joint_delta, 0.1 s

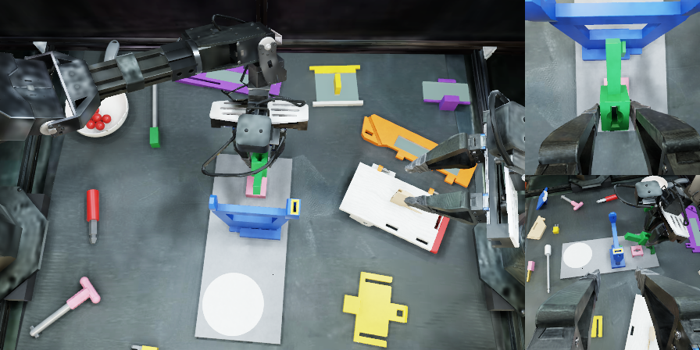R joints -6 -55 47 0 37 5, 24 -194 309, 8 86 -51, 99 -13 -6, 34. L joints 27 41 -28 -26 92 120, 139 -3 90, -51 1 -86, 2 100 0, 26. Camera -173 -23 868, 35 2 -94, 2 -100 -1

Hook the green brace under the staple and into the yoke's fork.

R479494517524474425501 L483496523512485502474
